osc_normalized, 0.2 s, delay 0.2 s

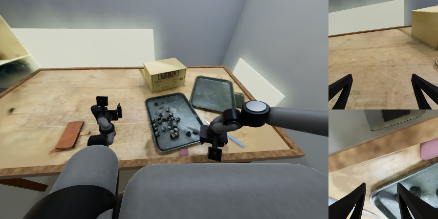R 302 -140 74, 0 -1 -100, 28 96 -1, 46. L 502 355 131, 98 15 -12, 13 -98 -15, 89. Base. Camera 64 62 550, 69 0 -72, 0 -100 0

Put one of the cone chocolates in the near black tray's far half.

[0.000, 0.000, 0.000, 0.000, 0.000, 0.000, -0.03, 0.000, 0.000, 0.000, 0.000, 0.000, 0.000, -0.98, 0.060, 0.013, 0.000]
